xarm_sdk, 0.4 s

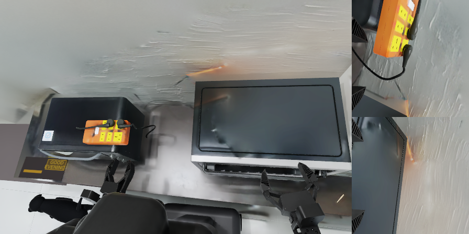R 259 -335 453, 93 24 -28, 26 -97 0, 94. L 260 231 319, 97 -12 -20, -7 -96 26, 69. Camera 150 -199 1215, 31 24 -92, 8 -97 -22
right.set_servo_cartesian([259.4, -334.8, 452.9, -180.0, -73.7, 14.8])
right.set_gripper_position(850)
left.set_servo_cartesian([260.4, 231.5, 318.9, 128.4, -70.7, 46.1])
left.set_gripper_position(619)

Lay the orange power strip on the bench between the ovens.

left.set_servo_cartesian([261.2, 234.5, 311.8, 100.9, -49.9, 78.9])
left.set_gripper_position(615)
